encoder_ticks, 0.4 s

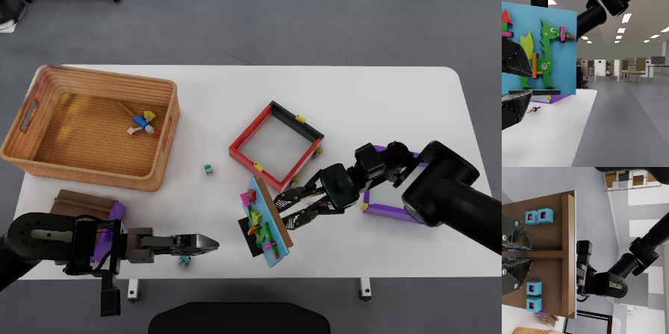R joints -63 -53 96 -85 -57 -30 68, 322 -56 195, -40 89 -22, 91 42 2, 8. L joints -17 59 -49 -98 -66 -47 29, 283 59 134, 7 -99 -14, -3 14 -99, 18. Camera 146 -6 872, 39 -1 -92, 2 -100 2
1327,1447,3145,1085,1403,1702,2824,8,1851,2723,1492,929,1297,1516,2377,18

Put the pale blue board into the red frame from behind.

1269,1445,3146,1060,1459,1762,2805,0,1859,2813,1518,901,1318,1489,2428,19
